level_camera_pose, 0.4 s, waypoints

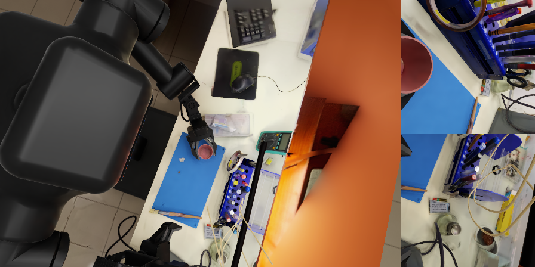R -56 689 -197, 55 84 -1, -2 0 -100, 102. L 20 910 77, 27 50 -82, -95 0 -32, 53. Camera 952, 0 99 17, 100 0 0
R486672201555584499498500400102 L505728269527550418405500468053

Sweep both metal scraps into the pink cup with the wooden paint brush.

R483679203543589515542495410094 L492725267527551418405500469038
